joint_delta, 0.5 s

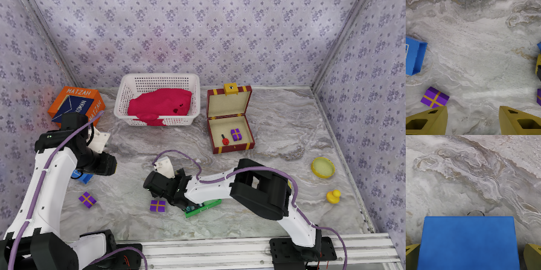R joints 69 128 79 -6 31 35, 261 143 14, 65 27 -71, 39 -92 1, 80. L joints 6 68 60 -67 4 15, 234 323 167, 26 -4 -97, -14 -99 0, 40. Camera -122 35 848, 57 -4 -82, -4 -100 2

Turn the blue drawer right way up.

R496501513500487492501 L500500500500500500499
